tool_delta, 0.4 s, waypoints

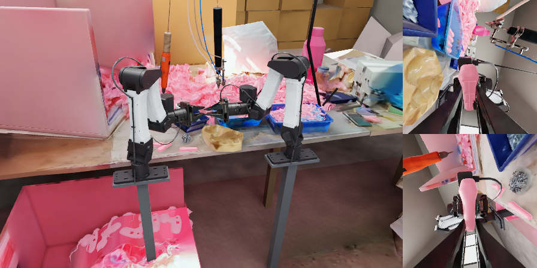R 28 576 1193, -100 6 -8, 7 97 -23, 17. L 3 582 1212, 85 5 52, -7 -98 21, 24. Camera 727, 0 50 87, 100 0 0

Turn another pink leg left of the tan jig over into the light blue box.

R500500500500500500483 L500500500500500500513
